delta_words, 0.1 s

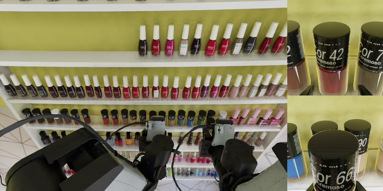R 222 463 365, 3 17 98, 100 0 -3, 27. L 30 479 396, 1 16 99, 100 0 -1, 34. Camera 505, -1 63 77, 100 1 0

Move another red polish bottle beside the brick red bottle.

R right 0 tipaway 0 close 10 L left 1 down 3 away 4 cw 1 tipleft 1 close 1
